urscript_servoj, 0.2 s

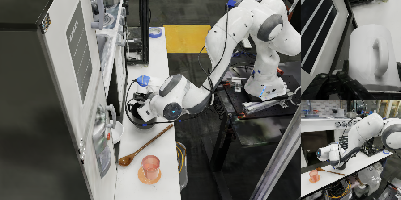R joints 36 39 -9 -92 -52 104 -29, 643 119 139, 21 -83 -52, -94 -3 -33, 68. Camera 741 1086 1069, -9 -71 -70, -99 13 0
servoj([0.6244, 0.6842, -0.1492, -1.6141, -0.9044, 1.8115, -0.5077])
rq_move(56)

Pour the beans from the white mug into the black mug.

servoj([0.6603, 0.7612, -0.1635, -1.5365, -0.9286, 1.7233, -0.5134])
rq_move(175)
